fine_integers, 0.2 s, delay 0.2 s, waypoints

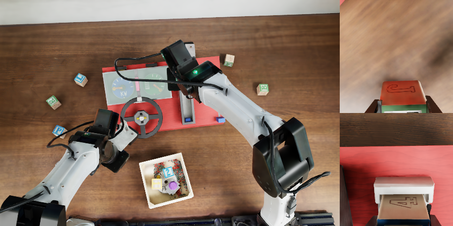R 446 -31 127, 53 3 -85, 6 -100 1, 29. L 221 184 27, 8 -8 -99, -61 -79 2, 30. Camera 34 36 895, 36 -2 -93, -4 -100 1
44633,-3070,12747,-30111,-993,-8623,2945,22066,18391,2710,29221,-9861,1650,2955

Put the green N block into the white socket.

44586,-3115,12656,-30257,-1088,-8530,4960,22011,18397,2727,29245,-9840,1722,0
